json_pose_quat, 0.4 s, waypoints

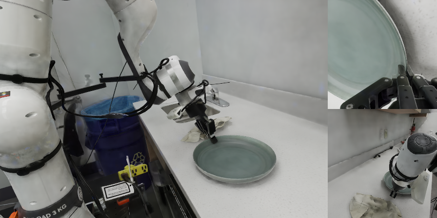R 510 153 30, 26 -35 -90, 1 93 -36, 5. Camera 187 -449 404, 23 92 -31, 94 -30 -16
{"arm": {"position": [0.510, 0.153, 0.030], "rotation": [0.129, -0.021, 0.975, -0.181], "gripper": 0.005}}

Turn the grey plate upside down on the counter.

{"arm": {"position": [0.529, 0.135, 0.145], "rotation": [0.129, 0.010, 0.989, 0.073], "gripper": 0.000}}
